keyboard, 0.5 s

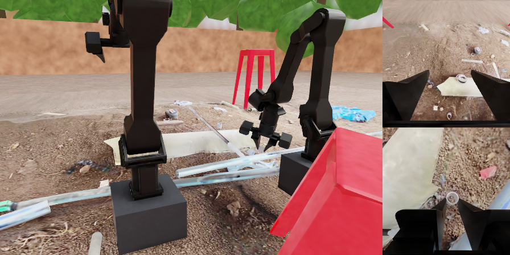R 274 327 910, -3 91 42, 88 22 -42, 18. L -230 -5 812, -29 64 71, 93 1 37, 86. Camera 372, 0 26 97, 100 0 0

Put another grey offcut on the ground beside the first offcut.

R> f9 w1 e1 z20
